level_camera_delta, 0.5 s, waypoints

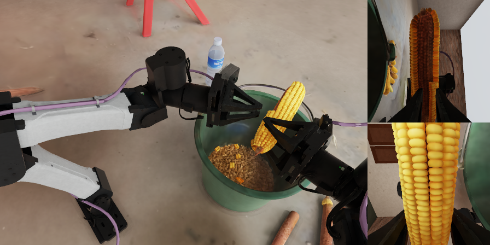R 160 359 262, -67 4 74, 4 100 -2, 46. L 142 352 311, 96 -4 -29, -4 -100 0, 16. Camera 725, 0 79 62, 100 -1 0

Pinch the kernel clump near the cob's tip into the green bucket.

R501500501500502500454 L496504498500501501499
